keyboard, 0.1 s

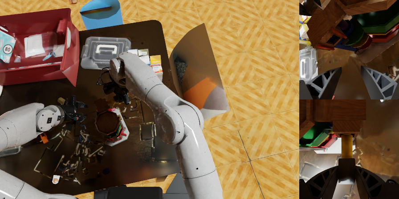R -148 1002 425, -23 97 -7, -43 -3 90, 24. L -307 1021 363, 40 83 39, -16 48 -86, 44. Camera 1194, -1 92 38, 100 1 0

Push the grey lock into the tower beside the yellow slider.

R> a1 x7
